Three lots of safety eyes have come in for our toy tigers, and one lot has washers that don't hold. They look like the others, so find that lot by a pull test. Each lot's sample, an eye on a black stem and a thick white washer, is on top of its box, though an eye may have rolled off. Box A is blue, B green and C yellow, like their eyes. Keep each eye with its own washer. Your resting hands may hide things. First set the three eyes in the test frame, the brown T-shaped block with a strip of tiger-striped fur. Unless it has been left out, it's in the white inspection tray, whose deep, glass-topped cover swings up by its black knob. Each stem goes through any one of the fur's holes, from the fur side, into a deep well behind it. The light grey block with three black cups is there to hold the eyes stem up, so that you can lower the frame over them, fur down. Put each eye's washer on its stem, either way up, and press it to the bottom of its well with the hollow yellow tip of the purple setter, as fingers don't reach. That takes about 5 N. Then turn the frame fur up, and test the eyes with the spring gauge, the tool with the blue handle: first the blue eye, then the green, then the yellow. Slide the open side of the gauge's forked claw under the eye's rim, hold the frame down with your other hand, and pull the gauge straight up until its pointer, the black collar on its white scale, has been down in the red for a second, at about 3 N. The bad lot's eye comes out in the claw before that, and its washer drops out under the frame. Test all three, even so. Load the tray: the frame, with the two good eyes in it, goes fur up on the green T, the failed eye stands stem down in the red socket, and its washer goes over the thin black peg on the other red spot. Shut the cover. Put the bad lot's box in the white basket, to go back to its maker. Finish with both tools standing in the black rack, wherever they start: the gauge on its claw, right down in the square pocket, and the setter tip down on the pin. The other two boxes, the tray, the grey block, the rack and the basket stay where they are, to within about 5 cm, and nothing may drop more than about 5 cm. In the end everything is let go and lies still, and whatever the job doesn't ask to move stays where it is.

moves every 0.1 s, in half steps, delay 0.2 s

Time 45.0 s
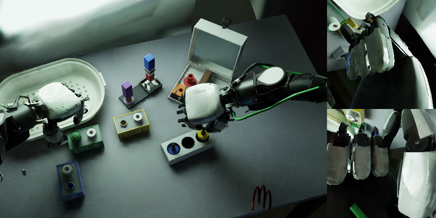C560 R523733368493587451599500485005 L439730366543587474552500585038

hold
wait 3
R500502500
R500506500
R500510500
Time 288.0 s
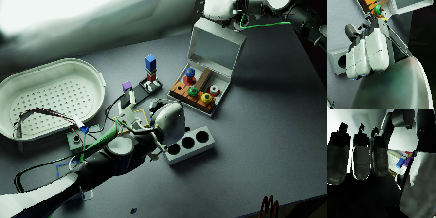C560 R539712440496600492587500451035 L488728369479595525589509544056

L415500459492504493507
L419500459492504493506
L448500473493502495505
L447502475495502496508
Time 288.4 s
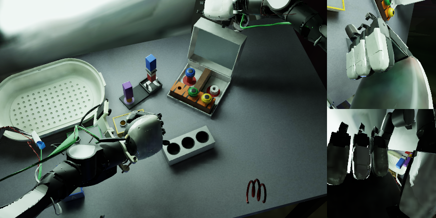C560 R539712440496600492587500451035 L475729361487598517591505540058

L442504467494506494508
L431508456490506492507
L445502476494502498505
L447502477494502498507
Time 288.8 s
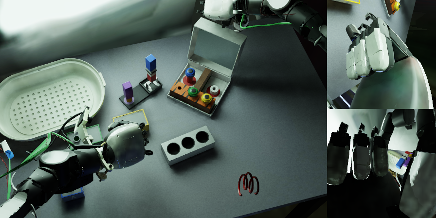C560 R539712440496600492587500451035 L466730354493599513593502536061

L444504467494504494507
L435510456490506492506
L448504473494502498506
L449504478496502499508
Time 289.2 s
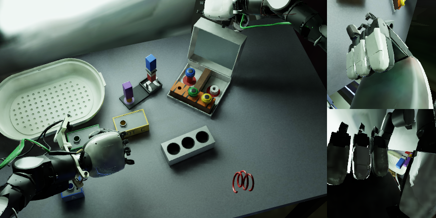C560 R539712440496600492587500451035 L457732348497600508594501533063

L454504473495506496507
L452510468491506495506
L455506476494504498505
L469504485496502499505
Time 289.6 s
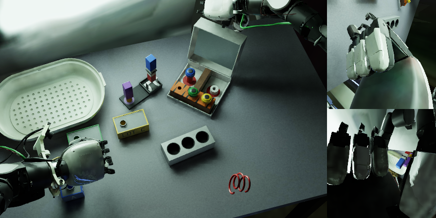C560 R539712440496600492587500451035 L447733343498600504595500531066

L481510489496502499506
L486514491499502497506
L488516492498502499505
L491514490496502499505
